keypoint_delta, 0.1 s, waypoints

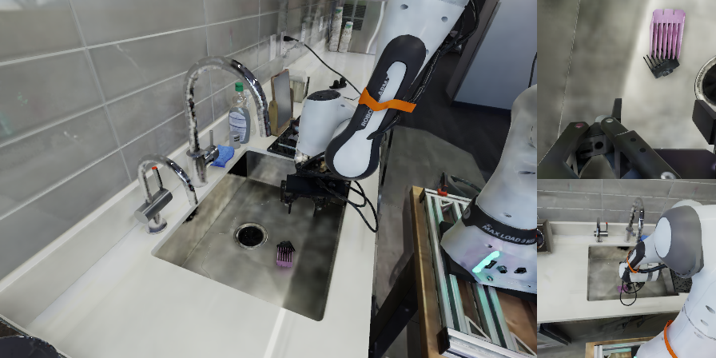R 125 527 547, 0 100 0, -99 0 12, 68. Camera 688, 3 60 80, 100 -5 0

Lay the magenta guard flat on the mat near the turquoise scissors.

R471528469496501497506501499
